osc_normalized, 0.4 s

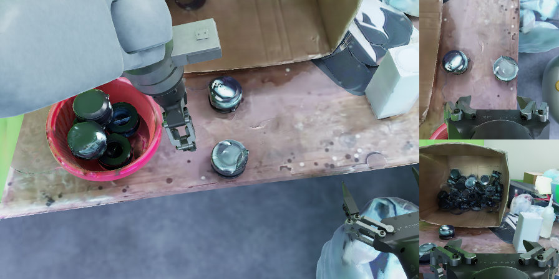R 421 -219 151, 95 12 -28, 13 -99 0, 103. L 546 44 110, 4 -19 -98, -100 -8 -2, 82. Camera 117 51 967, 42 -4 -90, -9 -100 0

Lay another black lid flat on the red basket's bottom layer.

[0.000, 0.000, 0.000, 0.000, 0.000, 0.000, -1.00, -0.093, -0.253, -0.150, 0.040, 0.021, -0.656, -0.59]
